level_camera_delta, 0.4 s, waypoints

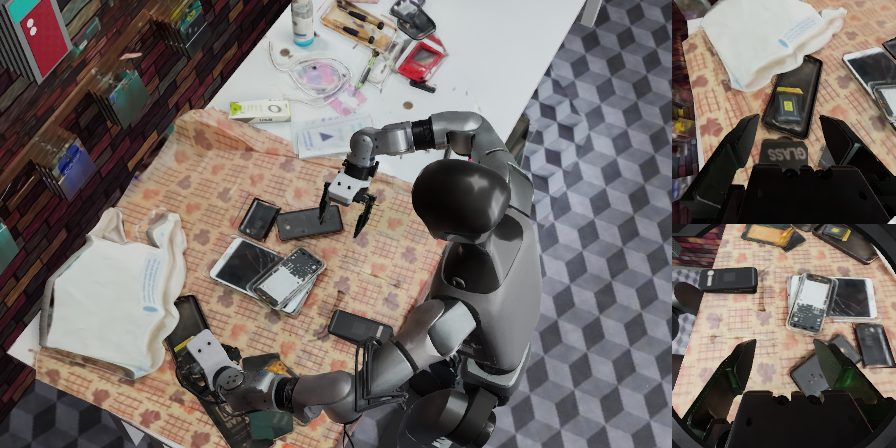R 7 1600 936, -30 71 -64, -90 1 43, 65. L -239 1617 662, -47 65 59, 77 -2 63, 70. Camera 1684, 0 86 51, 100 0 0

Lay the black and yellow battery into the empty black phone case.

done
